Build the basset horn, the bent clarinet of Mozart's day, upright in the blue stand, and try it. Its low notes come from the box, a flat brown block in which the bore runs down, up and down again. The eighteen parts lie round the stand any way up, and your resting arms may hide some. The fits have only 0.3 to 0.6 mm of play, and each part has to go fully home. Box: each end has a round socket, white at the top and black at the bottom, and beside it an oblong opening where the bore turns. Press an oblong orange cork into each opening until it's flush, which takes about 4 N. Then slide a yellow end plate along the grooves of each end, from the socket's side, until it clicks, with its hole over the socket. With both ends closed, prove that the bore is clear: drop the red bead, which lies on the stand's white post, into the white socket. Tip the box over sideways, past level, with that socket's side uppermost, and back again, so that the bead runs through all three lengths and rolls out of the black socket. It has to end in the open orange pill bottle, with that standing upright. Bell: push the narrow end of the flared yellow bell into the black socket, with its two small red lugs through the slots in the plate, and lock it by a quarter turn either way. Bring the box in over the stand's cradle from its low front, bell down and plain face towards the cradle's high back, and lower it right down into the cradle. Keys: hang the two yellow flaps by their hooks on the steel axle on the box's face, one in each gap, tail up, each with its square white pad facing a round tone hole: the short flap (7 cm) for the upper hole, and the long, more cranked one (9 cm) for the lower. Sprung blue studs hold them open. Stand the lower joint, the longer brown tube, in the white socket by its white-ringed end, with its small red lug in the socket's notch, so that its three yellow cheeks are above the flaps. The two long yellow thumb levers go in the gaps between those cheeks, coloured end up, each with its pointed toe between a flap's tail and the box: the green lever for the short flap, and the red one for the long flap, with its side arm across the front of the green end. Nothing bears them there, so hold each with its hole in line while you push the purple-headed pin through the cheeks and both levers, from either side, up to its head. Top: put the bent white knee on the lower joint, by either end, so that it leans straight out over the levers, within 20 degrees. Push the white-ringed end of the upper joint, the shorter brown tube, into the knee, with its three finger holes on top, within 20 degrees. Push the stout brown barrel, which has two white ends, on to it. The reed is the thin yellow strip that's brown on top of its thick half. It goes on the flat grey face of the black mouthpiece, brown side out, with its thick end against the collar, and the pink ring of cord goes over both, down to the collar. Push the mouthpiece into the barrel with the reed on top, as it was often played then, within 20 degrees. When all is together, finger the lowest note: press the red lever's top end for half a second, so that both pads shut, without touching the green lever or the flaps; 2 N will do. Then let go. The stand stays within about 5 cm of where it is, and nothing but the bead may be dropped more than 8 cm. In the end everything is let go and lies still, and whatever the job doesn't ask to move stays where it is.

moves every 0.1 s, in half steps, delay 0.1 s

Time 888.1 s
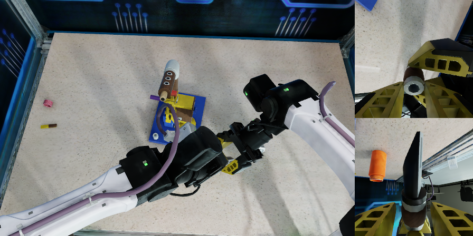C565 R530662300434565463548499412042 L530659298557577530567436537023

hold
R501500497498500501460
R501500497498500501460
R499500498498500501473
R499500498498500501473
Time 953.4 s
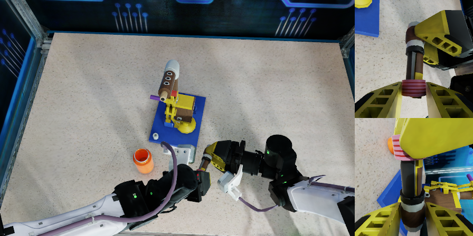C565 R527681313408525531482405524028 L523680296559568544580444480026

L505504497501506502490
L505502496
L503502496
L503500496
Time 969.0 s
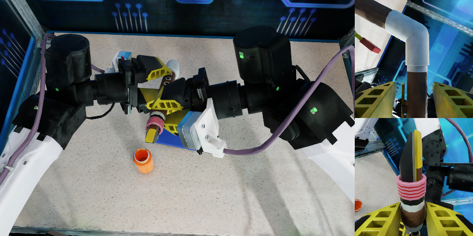C565 R496606306405531494470417547028 L502617328592525529510411545037

L500502500498500501471
L500502500500500500472
L500502500500500500472
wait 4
R503498505503504505490
R505498511503508510490
R506502513503506510490
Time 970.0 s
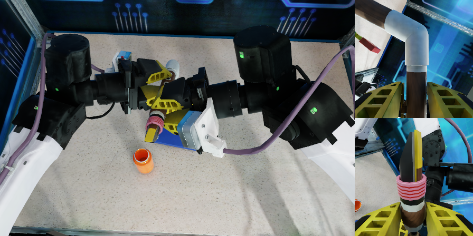C565 R496605306405530495471416546028 L502617328592525529510411545029

R511502513501506506490
R509496509500504504490
R508498503
R506502499
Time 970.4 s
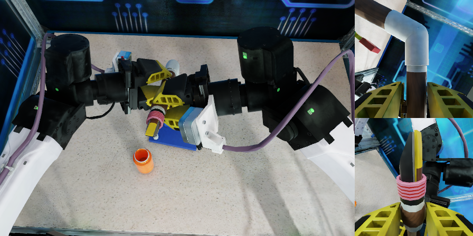C565 R496606308404528497474415546028 L502617328592525529510411545029

R505502497
R505504497
R505504497
R505504497
R505504496
R504502494
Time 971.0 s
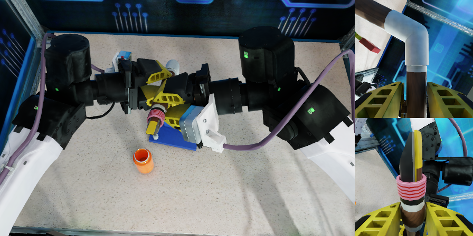C565 R497606309404527498475415547028 L502617328592525529510411545029

R504498494
R504496494
R501496497
hold
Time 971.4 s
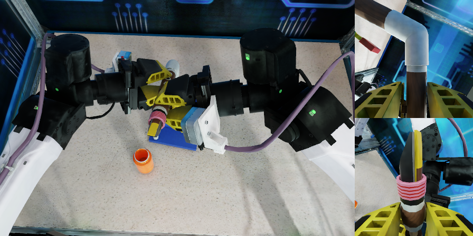C565 R497606308404527498475415547028 L502617328592525529510411545029

hold
hold
R499504503
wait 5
R499504503
R500504504
R501506506
R499506507
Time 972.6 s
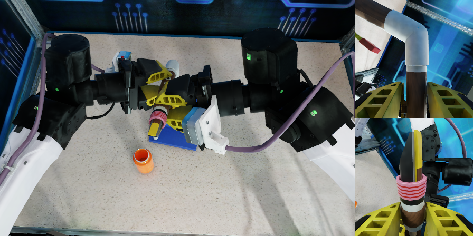C565 R497606308404527498475415547028 L502617328592525529510411545029

R500508509
R498510510
R497510512
R496512511
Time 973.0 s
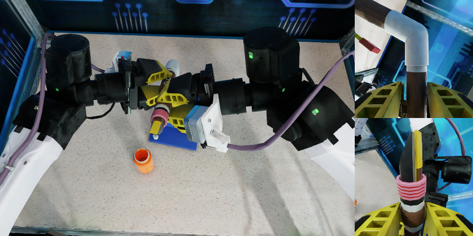C565 R498605309404527498476415547028 L502617328592525529510411545029

R494512510
R494512510
R493512508
R493512508
R493512508
R493512508
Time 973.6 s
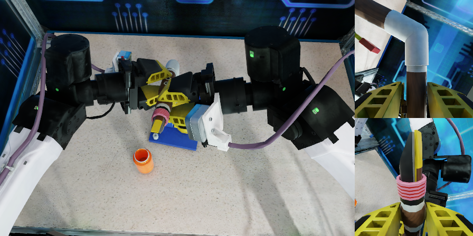C565 R498606309404526498476415547028 L502617328592525529510411545029

R496506506
R497502504
hold
hold
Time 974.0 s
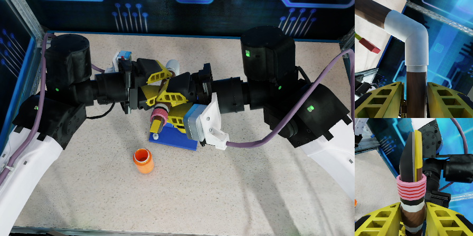C565 R498607310404527497475415547028 L502617328592525529510411545029

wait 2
R502508514500504491490
R505518524498504483490
R509526533497504475490
R515532540499506470490
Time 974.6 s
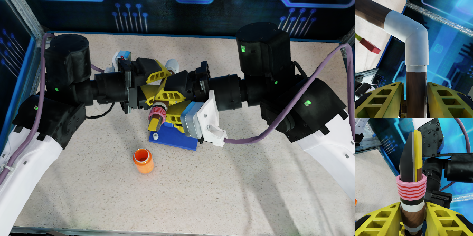C565 R497607311405529495472416547028 L502617328592525530509411545029

R516534539500506471490 L502502495
R516536537500506473490 L504502494
R516536537501508479490 L503502492
R516528523501506484490 L503502492
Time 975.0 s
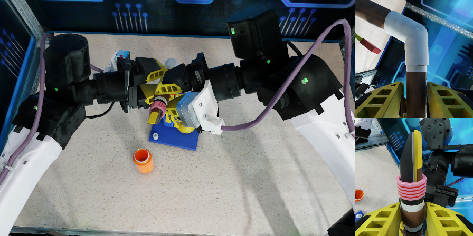C565 R497609314408538493463420547028 L502617329592525531509411546029

R515526522501508493490 L503502492
R513524523500512496490 L502502495
R514526524499516503490 L502500495
R512522525499520507490 L502500495
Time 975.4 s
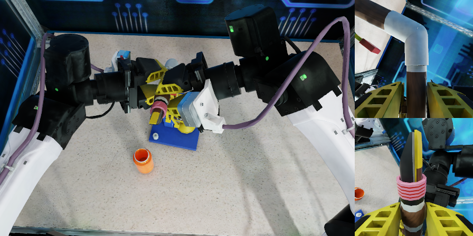C565 R497609314408538491463419545028 L502617329592525530510411545029

R512522525499524512490
R511520528496526515490
R505512515494518512490
R502502504493510508490
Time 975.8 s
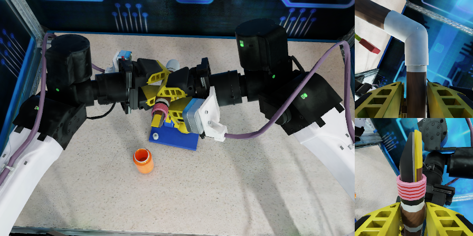C565 R498609314404528496473414544028 L502617328592525529510411544029

R502498495493504503490
R501494488495502503490
R502494490
R502494490
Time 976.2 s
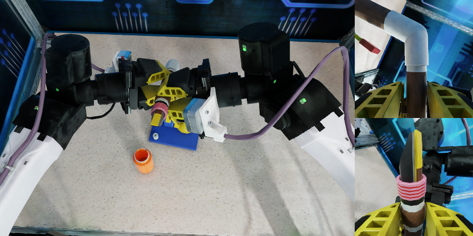C565 R498609314404526497475415546028 L502617328592525529510411544029

R503496492
R503496492
R503496492
R503496492
R504496494
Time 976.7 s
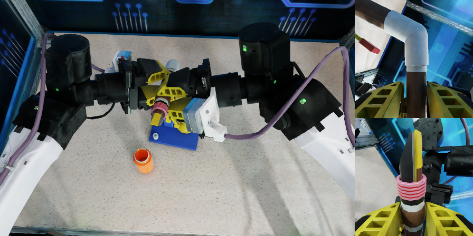C565 R498609314403526497476415546028 L502617328592525529510411544029

R505496496
R505496496
R505496497
R505498497
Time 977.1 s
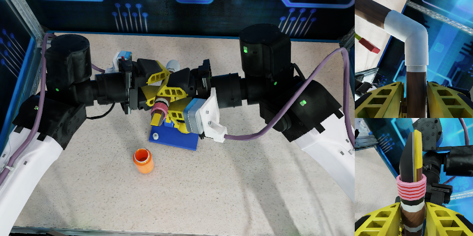C565 R498609314403525497476415547028 L502617328593525528510411545029

R505498497
R503498496
R502498495
R503498496 L497500504
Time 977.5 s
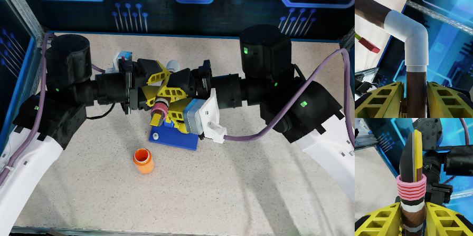C565 R498609314403526498477415547028 L502617328593525528510411545029

R503498496
R503498496
R502498495
R502498495
R501500497500498500522
R500500500500500500522
R500500500500500500519
R499504503
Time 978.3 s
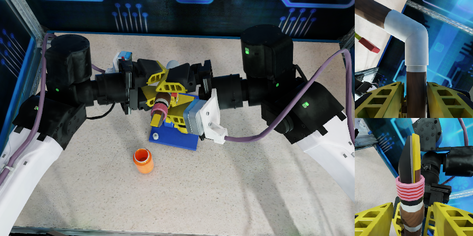C565 R498608313403525499477415547048 L502617328593525528510411545029

R510506506
R520506508
R535502508
R539496503
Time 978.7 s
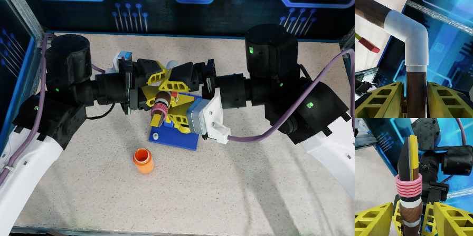C565 R500608314403526500477415547048 L502617328593525528510411545029

R538494495
R528494489501492502500
R522496490500490500500
R517498490500490500500
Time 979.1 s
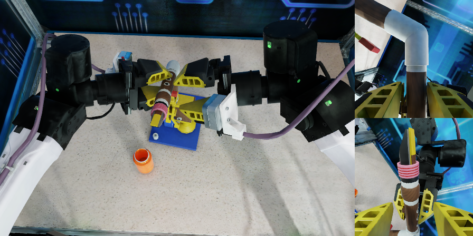C565 R506607315404526503478415548048 L502617327593525528510411545029

R516498492500490500500
R517490494502492504500
R519484493502492504500
R514482491504492505500
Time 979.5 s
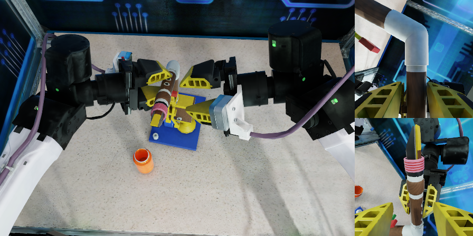C565 R509608315404528502476416549048 L502617327593525528510411545029

R508484489504490505500
R501482488504490505500
R500482491504492505500
R501482493504492505500
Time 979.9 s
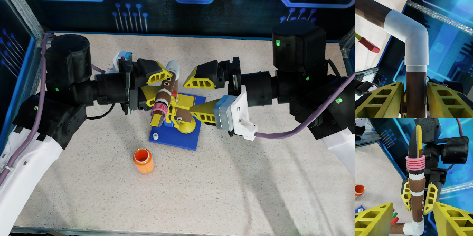C565 R510608315404528501476416549048 L502617327593525528510411545029

R499482494505492506500
R500484496503494505500
R499494498
hold
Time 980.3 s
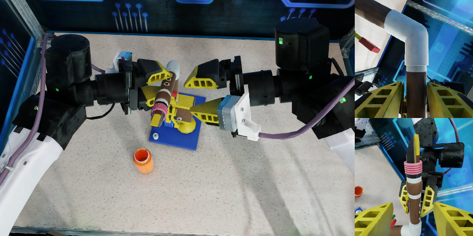C565 R510606314404527499476415548048 L502617327593525528510411545029

hold
R497502504
R498502505
R498502505
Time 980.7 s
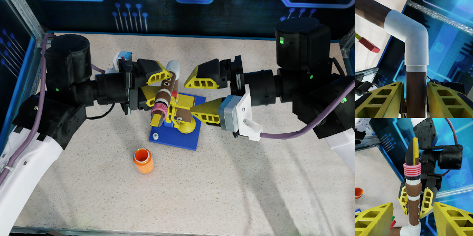C565 R510605313403526498476415547048 L502617327593525528510411545029

R498502505
R498502505
R498502505
R498502505
R498502505 L501506502498496501490
R498502505 L501512502495492503490
R498502505 L500518504492490502490
R499502503 L500526504490488503490
R499502503 L495524504492496502490
R499504503 L491524504493504503490
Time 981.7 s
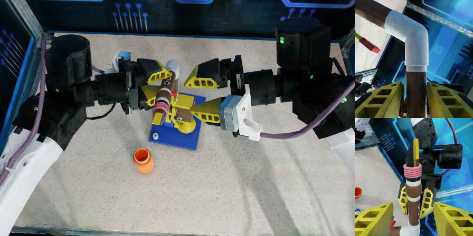C565 R510605313403526499477415547048 L502617328592526530509412546029

R499504503 L491524504493508503490
R499504503 L493524503493510503490
R499504503 L498518501496506502490
R499504503 L503512496498504501490
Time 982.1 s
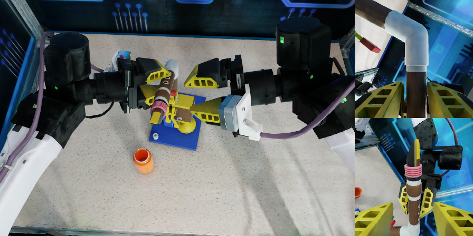C565 R510605314403525499477415547048 L502617328592526529510412546029

L505508496500502500490
L505504496502500499490
L503504496
L501504497
L503504496
L503504496
L503504496
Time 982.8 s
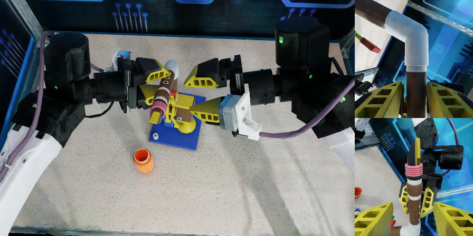C565 R510605314403526499477415547048 L502617328592526528511412546029

L501504497
hold
hold
hold
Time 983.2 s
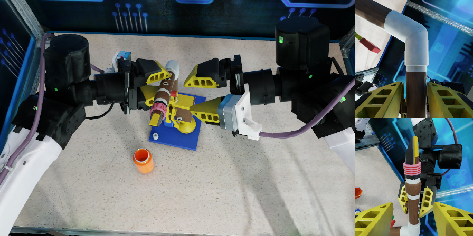C565 R510605314403526499477415547048 L502617328593525529510411545029

hold
hold
L500502500500500500522
L500502500500500500522
L500500500500500500519
